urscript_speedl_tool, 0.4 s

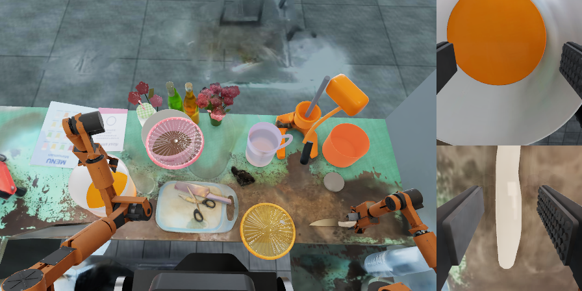R 581 1255 255, 0 100 1, 2 -1 100, 42. L -413 1050 407, -2 100 -1, 100 2 -2, 72. Camera 1291, 2 90 44, 100 -2 0

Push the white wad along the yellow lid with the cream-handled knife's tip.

speedl(in_tool([-0.001, 0.005, 0.040, 0.00, 0.00, 0.00]), a=5) # right
rq_move(103) # right
speedl(in_tool([0.000, 0.000, 0.000, 0.00, 0.00, 0.00]), a=5) # left
rq_move(2) # left
